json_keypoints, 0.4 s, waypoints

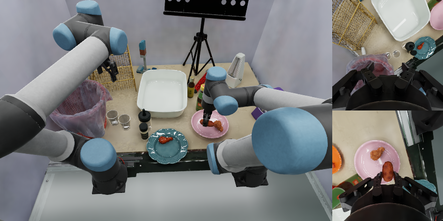R 233 -148 89, 0 1 -100, -94 34 0, 36. L 335 304 305, -1 0 -100, -66 -75 0, 85. Camera -386 72 867, 67 -3 -75, -5 -100 -1
{"right": {"points": [232.9, -148.3, 208.7, 258.9, -157.1, 88.6, 206.5, -138.2, 88.8]}, "left": {"points": [336.4, 303.4, 424.6, 300.8, 264.4, 304.8, 370.1, 343.2, 304.5]}}

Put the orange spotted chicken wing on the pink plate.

{"right": {"points": [234.5, -172.4, 206.1, 243.1, -176.5, 86.0, 225.7, -166.8, 86.1]}, "left": {"points": [336.3, 303.4, 424.5, 300.7, 264.4, 304.7, 370.0, 343.2, 304.4]}}
